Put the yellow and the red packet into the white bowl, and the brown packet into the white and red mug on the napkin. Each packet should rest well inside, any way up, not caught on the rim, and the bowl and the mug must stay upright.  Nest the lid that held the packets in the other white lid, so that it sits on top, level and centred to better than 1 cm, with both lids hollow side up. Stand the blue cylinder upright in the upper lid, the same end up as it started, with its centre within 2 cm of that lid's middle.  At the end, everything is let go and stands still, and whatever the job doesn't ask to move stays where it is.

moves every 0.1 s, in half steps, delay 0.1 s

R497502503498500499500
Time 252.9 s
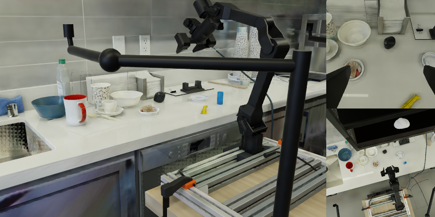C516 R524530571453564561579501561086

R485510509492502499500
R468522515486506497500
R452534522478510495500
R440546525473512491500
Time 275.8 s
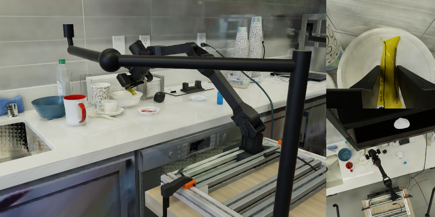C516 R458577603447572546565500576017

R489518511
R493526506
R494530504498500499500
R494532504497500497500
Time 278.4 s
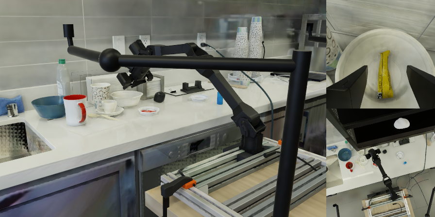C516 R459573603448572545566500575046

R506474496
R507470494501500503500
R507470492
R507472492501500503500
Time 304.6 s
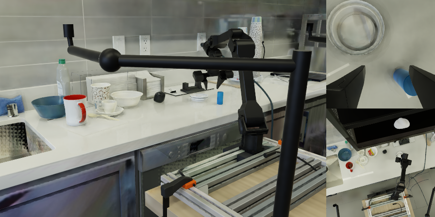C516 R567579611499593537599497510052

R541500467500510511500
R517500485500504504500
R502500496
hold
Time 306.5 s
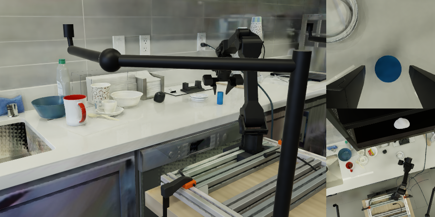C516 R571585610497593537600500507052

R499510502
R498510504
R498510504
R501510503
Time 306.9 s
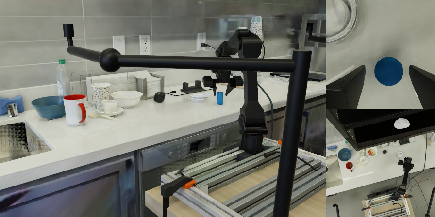C516 R571586611497593537600500507052

R501510503
R499510502
R499512502
R500508500
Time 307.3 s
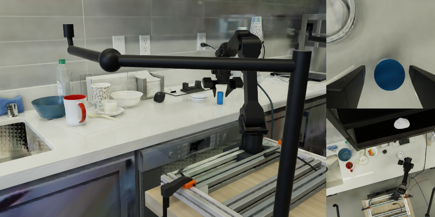C516 R571588611497593537600500507052

R502504501
hold
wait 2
R500500500500502500495
R498500499500502500495
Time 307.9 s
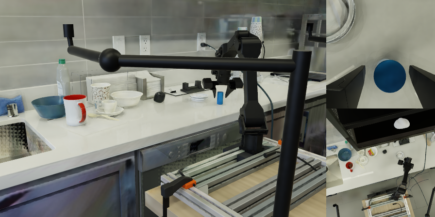C516 R571589611497593537600500507047

R500502500500500500492
R500502500500500500492
R500500500500500500492
R500500500498500499492
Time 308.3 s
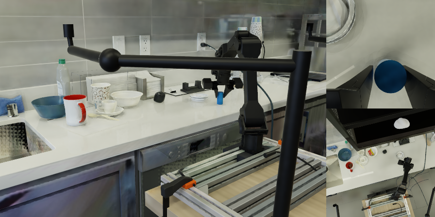C516 R571589611497593537600500507038

R500500500500500500492
R500498500500500500492
R500500500500500500495
R500498500500500500495
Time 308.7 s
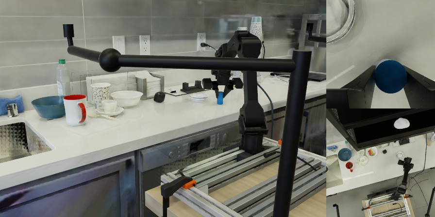C516 R571589611497593537600500507027

R500488500500500500492
R500476500500500500495
R499476502500500500495
R501476498500500500495
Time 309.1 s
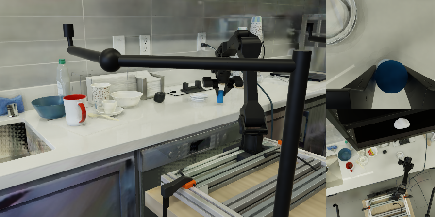C516 R571586611497593537600500507026

R500474494500500500506
R500470494
R500472494
R502484496
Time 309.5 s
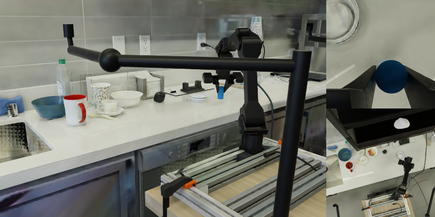C516 R571581610497593536600500507026

R501494498
hold
hold
R493496506
R479494520500496500500
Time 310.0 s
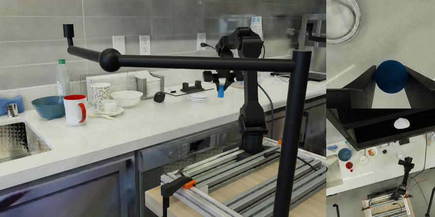C516 R571580610497593537600500507026

R457488537500490500500
R441488549500486500500
R430488551500484500500
R427490548500486500500
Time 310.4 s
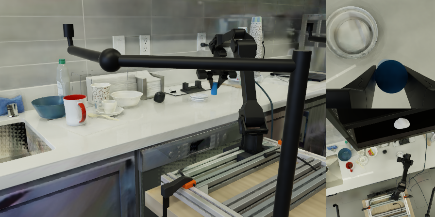C516 R560578619495593536599500515026

R430496539500486500500
R441498528500488500500
R463500517500494500500
R484500507
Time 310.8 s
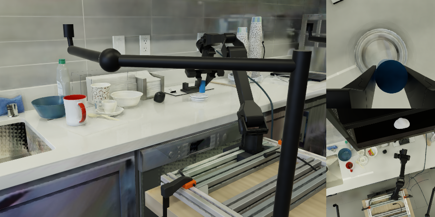C516 R549577625492593536597500523026

hold
hold
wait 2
R499506508
R497516518
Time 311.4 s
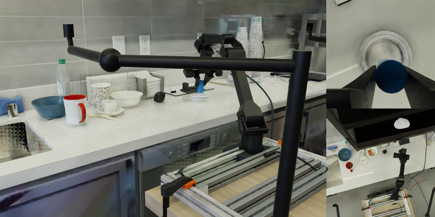C516 R548578626492593536597500523026

R495520522
R496524516
R495526511
R498524506
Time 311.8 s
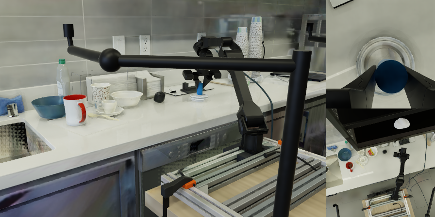C516 R547582629492593536597500523026

R498518504
R497512501
R500508500
R499508497
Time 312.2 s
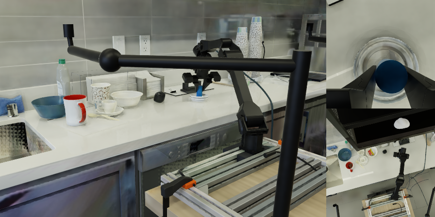C516 R547586630492593535597500523026

R500502500500498500524
R498498499500498500524
R500498500500500500515
hold
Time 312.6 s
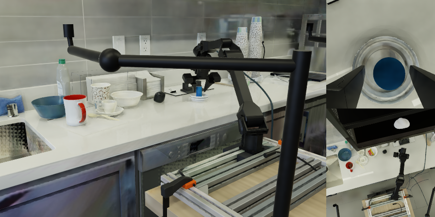C516 R547586629492593535597500523050

hold
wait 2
R502488496500500500506
R502478494500500500506
R501470492
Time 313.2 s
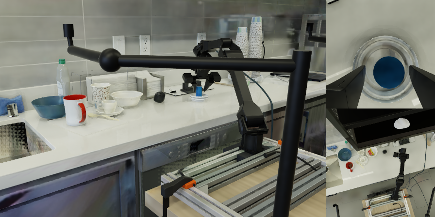C516 R548584629492593535597500523057

R501468492
R501476492
R501474492
R501474492
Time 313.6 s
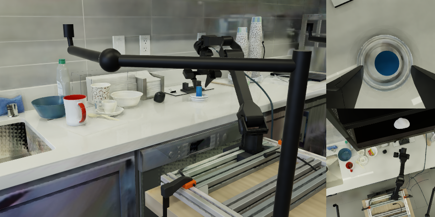C516 R548579628492593535597500523057

R501470492
R501472492
R502484496
R501494498
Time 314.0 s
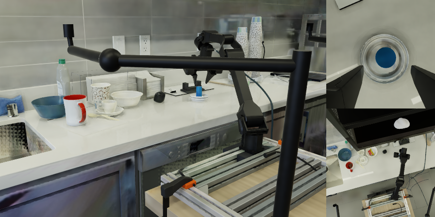C516 R548573626492593535597500523057

hold
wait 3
R505476483
R515420437
R525382396
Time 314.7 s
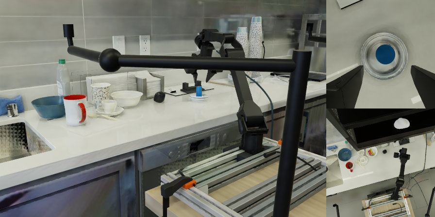C516 R549568621492593535597500523057

R524398404
R511454453
R500494489
hold
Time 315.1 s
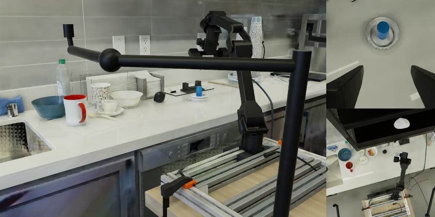C516 R552554610492593536597500523057

hold
hold
hold
hold
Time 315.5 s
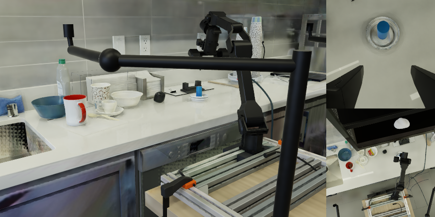C516 R552554610492593536597500523057

hold
hold
hold
hold
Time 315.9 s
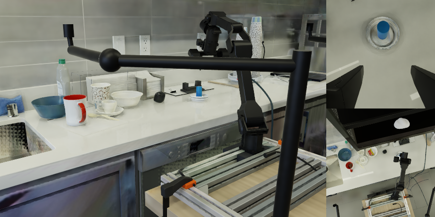C516 R552554610492593536597500523057

hold
hold
hold
hold
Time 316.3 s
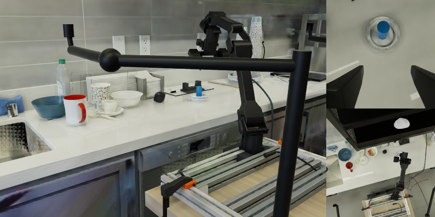C516 R552554610492593536597500523057

hold
hold
hold
hold
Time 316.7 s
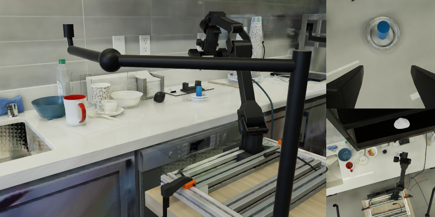C516 R552554610492593536597500523057

done
